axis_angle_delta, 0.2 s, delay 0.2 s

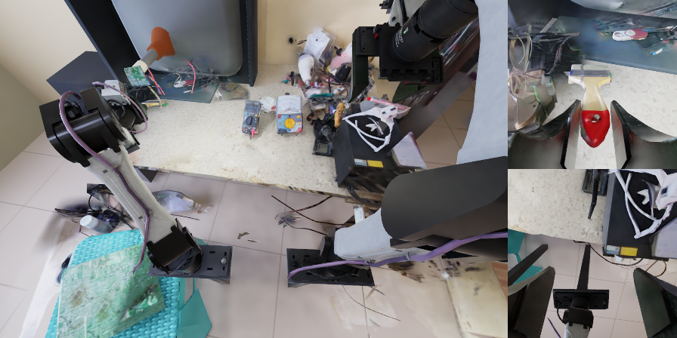R 276 -224 324, 51 1 -86, 0 -100 0, 87. L 512 469 102, 100 8 -1, 8 -100 2, 32. Camera -76 0 568, 56 4 -83, 4 -100 -2

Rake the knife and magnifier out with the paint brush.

right rotation: 0.14 0.89 -0.44 0.1; gripper: 8.7
left position: -6.1 -3.6 1.4; rotation: 0.21 0.40 0.89 6.1; gripper: 0.0
